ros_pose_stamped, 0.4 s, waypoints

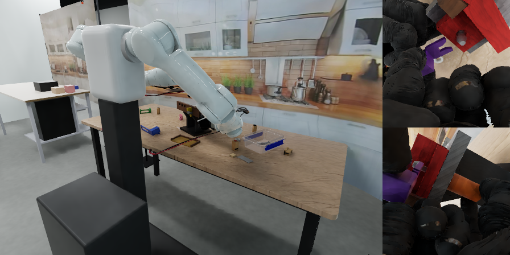R 454 -125 97, 87 40 -29, 40 -92 -7, 14, tips -3 -135 191, -7 -162 189, 6 -121 123, 17 -127 123, 27 -118 106. L 426 -174 170, -19 -19 -96, 82 -57 -5, 11, tips 3 124 193, -7 150 197, 3 115 136, 20 117 137, 34 114 113. Camera -528 -766 485, 75 57 -34, 60 -80 0
right_pose: {position: {x: 0.4542, y: -0.1253, z: 0.0970}, orientation: {x: -0.789, y: -0.143, z: -0.579, w: 0.148}}
right_gripper: {position: 0.0143}
right_thumb: {thumb_x: -0.0027, thumb_y: -0.1345, thumb_z: 0.1911}
right_index: {index_x: -0.0071, index_y: -0.1620, index_z: 0.1889}
right_middle: {middle_x: 0.0056, middle_y: -0.1211, middle_z: 0.1235}
right_ring: {ring_x: 0.0174, ring_y: -0.1266, ring_z: 0.1233}
right_little: {little_x: 0.0273, little_y: -0.1185, little_z: 0.1056}
left_pose: {position: {x: 0.4257, y: -0.1743, z: 0.1701}, orientation: {x: 0.875, y: 0.464, z: -0.131, w: 0.038}}
left_gripper: {position: 0.0105}
left_thumb: {thumb_x: 0.0031, thumb_y: 0.1238, thumb_z: 0.1930}
left_index: {index_x: -0.0071, index_y: 0.1501, index_z: 0.1966}
left_middle: {middle_x: 0.0032, middle_y: 0.1148, middle_z: 0.1361}
left_ring: {ring_x: 0.0203, ring_y: 0.1170, ring_z: 0.1370}
left_little: {little_x: 0.0335, little_y: 0.1138, little_z: 0.1127}

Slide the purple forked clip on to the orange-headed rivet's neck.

right_gripper: {position: 0.0000}
right_thumb: {thumb_x: -0.0032, thumb_y: -0.1350, thumb_z: 0.1911}
right_index: {index_x: -0.0075, index_y: -0.1627, index_z: 0.1893}
left_pose: {position: {x: 0.4294, y: -0.1713, z: 0.1688}, orientation: {x: 0.876, y: 0.464, z: -0.129, w: 0.041}}
left_gripper: {position: 0.0000}
left_thumb: {thumb_x: 0.0029, thumb_y: 0.1239, thumb_z: 0.1930}
left_index: {index_x: -0.0072, index_y: 0.1504, index_z: 0.1967}
left_middle: {middle_x: 0.0031, middle_y: 0.1148, middle_z: 0.1360}
left_little: {little_x: 0.0335, little_y: 0.1138, little_z: 0.1126}
